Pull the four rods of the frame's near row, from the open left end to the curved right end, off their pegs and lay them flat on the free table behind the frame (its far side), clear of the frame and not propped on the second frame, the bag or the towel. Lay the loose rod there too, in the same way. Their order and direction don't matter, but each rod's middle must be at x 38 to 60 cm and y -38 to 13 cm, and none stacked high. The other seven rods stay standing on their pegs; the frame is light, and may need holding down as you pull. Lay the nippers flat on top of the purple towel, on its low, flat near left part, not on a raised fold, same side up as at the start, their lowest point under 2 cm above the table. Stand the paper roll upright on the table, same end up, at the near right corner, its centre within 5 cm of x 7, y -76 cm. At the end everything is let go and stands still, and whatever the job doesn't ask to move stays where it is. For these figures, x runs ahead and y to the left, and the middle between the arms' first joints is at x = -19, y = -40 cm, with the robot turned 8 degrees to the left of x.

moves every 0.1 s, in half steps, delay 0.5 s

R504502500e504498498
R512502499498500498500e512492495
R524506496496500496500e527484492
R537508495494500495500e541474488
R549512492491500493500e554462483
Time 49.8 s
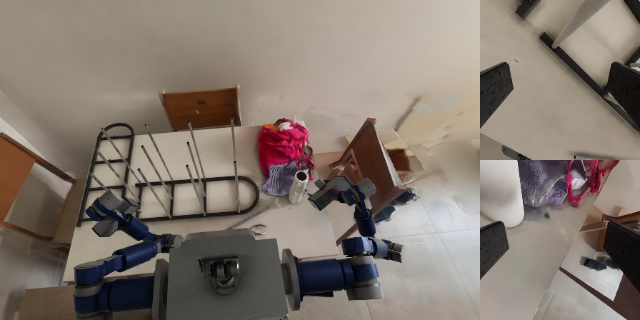C557 R578774386494585553579471555086e622762319 L378773352495595530568481571086e419758322

R557510489489498491500e562450481
R563506488487498493500e568438480
R567500486487500493500e570426480
R567492486487502493500e568412484
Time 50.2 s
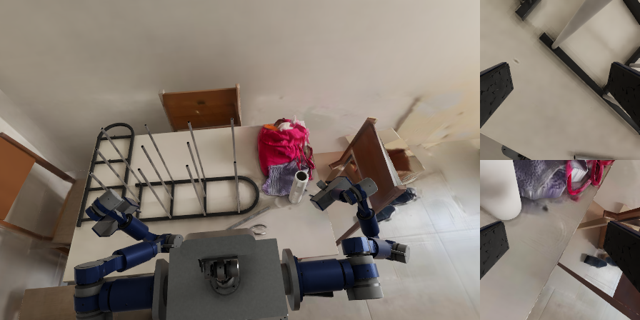C557 R582776385495586550578472556086e626759317 L378773352495595530568481571086e419758322

R565482488485502493500e563398489
R557470491485500493500e556386497
R547460496486500495500e546378502
R532452501488500495500e531372509
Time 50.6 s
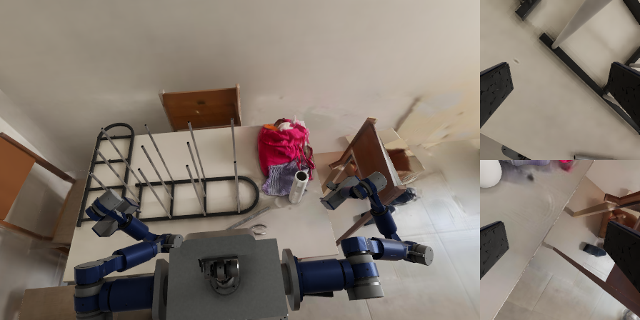C557 R594778382499591541577474559086e639748313 L378773352495595530568481571086e419758322

R515446507488500495500e516368520
R497442512488500497500e500368528
R476440518490498499500e485370535
R458440522492496501500e470376540
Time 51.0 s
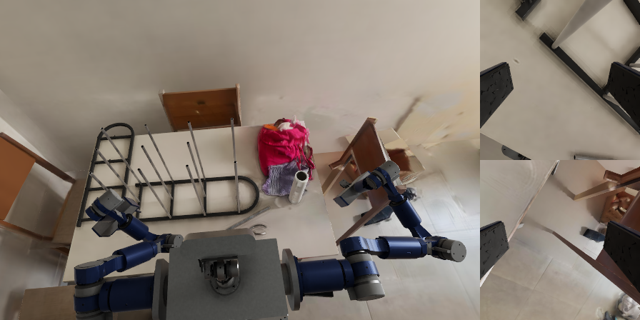C557 R607774380503595530577478560086e651726312 L378773352495595530568481571086e419758322

R440444525494496501500e458386546
R422450523494494501500e445398553
R408458522492492503500e435410557
R400468517492494505500e429424556
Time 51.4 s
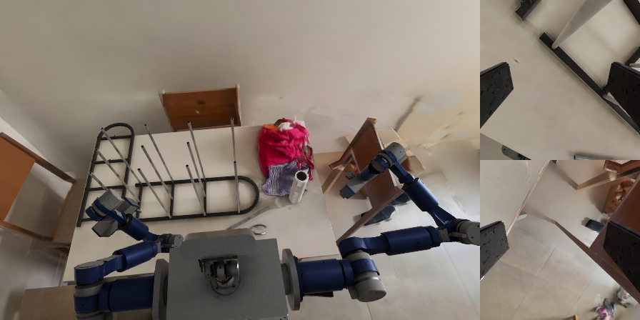C557 R609762381505598521577483561086e654698316 L378773352495595530568481571086e419758322

R396476513492494505500e427438552
R397484507492492505500e428450548
R402492501493492505500e432460540
R414496498494492503500e441472535
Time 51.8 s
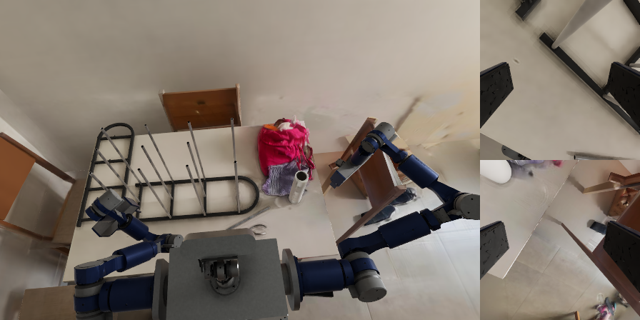C557 R592749387501599515576489564086e643673327 L378773352495595530568481571086e419758322

R428498496496494504500e451482528
R446502493496496504500e466488519
R470502495e479492510
R490500499e492498503
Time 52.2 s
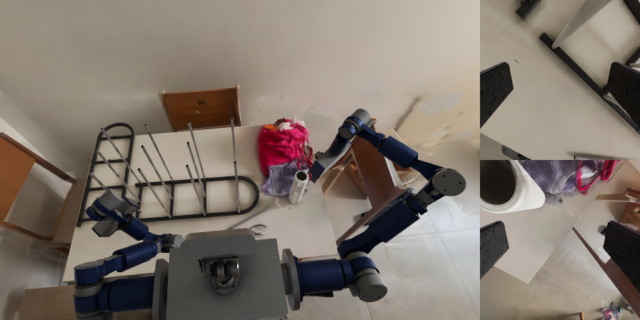C557 R571745389496600509574497567086e628662337 L378773352495595530568481571086e419758322

hold
hold
hold
hold
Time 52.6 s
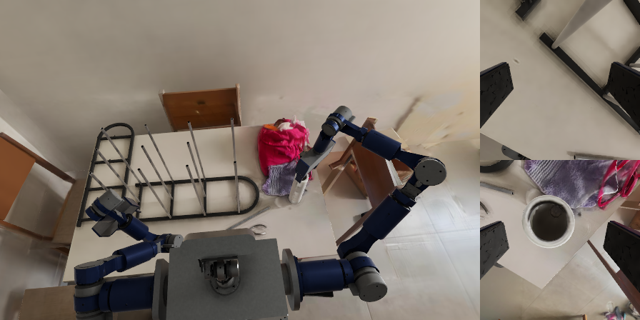C557 R559745389494600506573501569086e620658342 L378773352495595530568481571086e419758322

R494512499
R492524499
R492522499
R496522500
R500526500
R500528500
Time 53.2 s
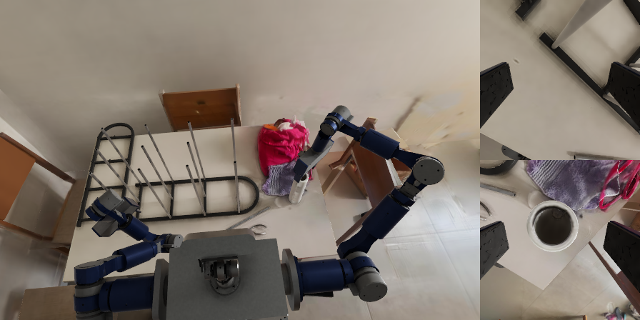C557 R559746389494600506572501569086e619658343 L378773352495595530568481571086e419758322

R500526500
R500520500
R500518498500498500483
R500520498500498500483
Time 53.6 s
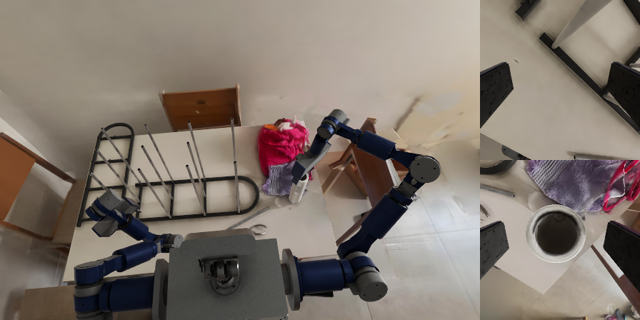C557 R557751389494600506572501569086e619660344 L378773352495595530568481571086e419758322

R500518500500500500492
R500514500
R502508500500500500471
R500504500500500500471
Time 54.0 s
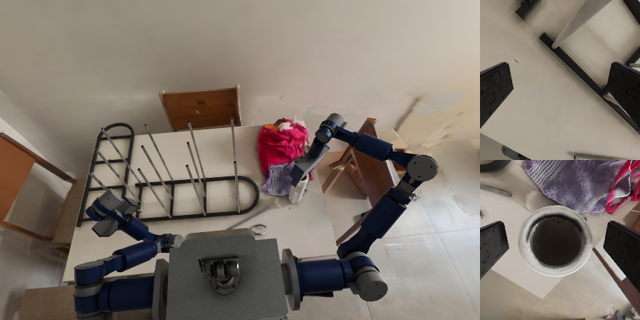C557 R557755389494600506572500570077e619662345 L378773352495595530568481571086e419758322

R500500500500500500488
R500500500500500500492
R500500500500500500492
R500500500500500500492
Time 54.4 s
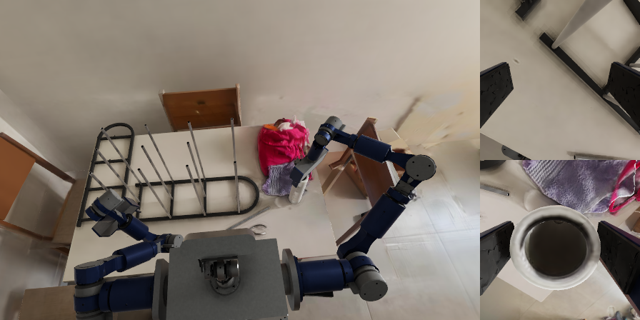C557 R557758389494600506572500570062e619663346 L378773352495595530568481571086e419758322

R500488500
R500476500
R500472500
R500470500
R500474500
R500488500
hold
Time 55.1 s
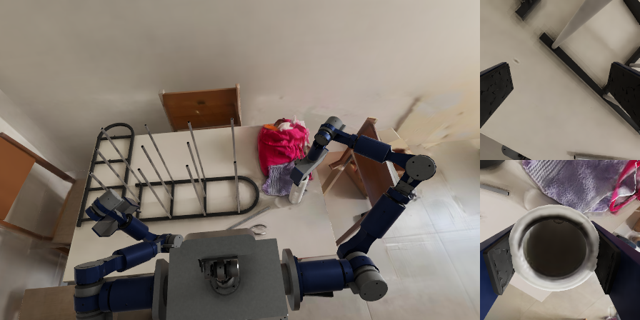C557 R558757389494600505572501569050e619662346 L378773352495595530568481571086e419758322

hold
hold
R508496499e505498494
R530488497502504498490e518494481
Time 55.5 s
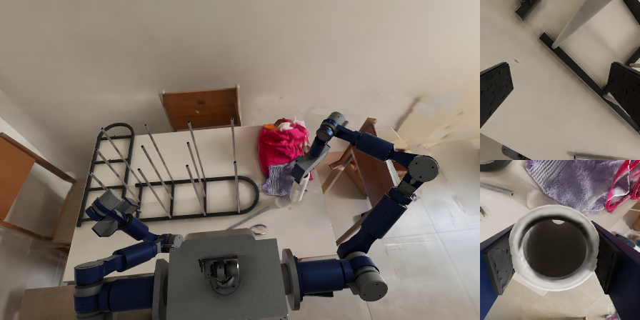C557 R558752389494600505572501569050e619661344 L378773352495595530568481571086e419758322

R559476493502508496490e535492465
R586468485503512494490e553492448
R601466471502514496490e566498432
R604468455500514500490e577510420
R600474440498512502490e580526415
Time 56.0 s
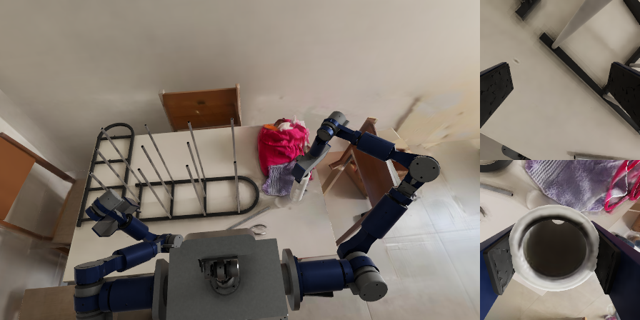C557 R559751389494600506572500569050e620660343 L378773352495595530568481571086e419758322

R587484425495510506490e580542413
R564498415493504509490e576562416
R538510411493496513490e566582430
R512518411493488513490e555596447
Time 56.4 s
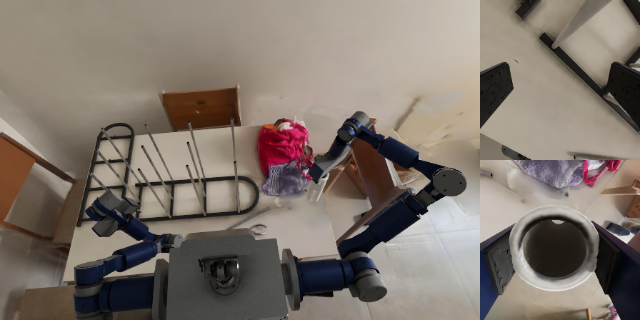C557 R581744382498600507579498561050e634661329 L378773352495595530568481571086e419758322

R487522415495480514490e541604469
R471524423497470514490e525608490
R458522432499462510490e511604513
R453518444503458506490e495592534
